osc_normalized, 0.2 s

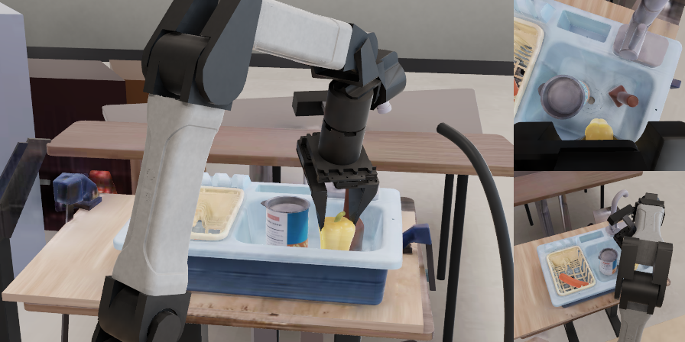R 331 -193 107, 34 14 -93, 34 -94 -1, 40. Camera -678 -242 540, 93 15 -34, 16 -99 0

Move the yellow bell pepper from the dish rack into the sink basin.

[-0.002, 0.001, -0.037, 0.000, 0.000, 0.000, 0.04]
